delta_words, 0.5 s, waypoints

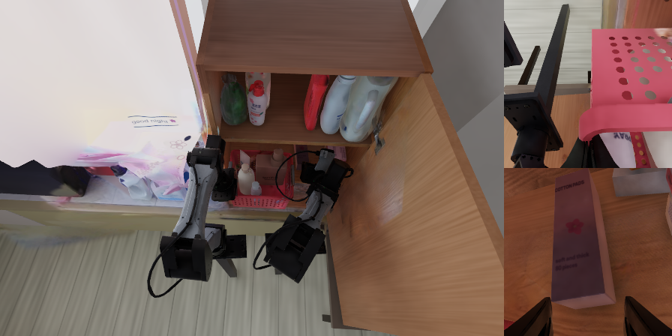R 205 891 472, -14 57 81, 95 30 -5, 48. L -71 827 332, 31 95 -1, 6 0 100, 4. Camera 972, -1 89 46, 100 1 0

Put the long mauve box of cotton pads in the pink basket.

R left 1 down 38 near 8 tipnear 3 ccw 11 tipright 14 open 25 L right 0 close 4
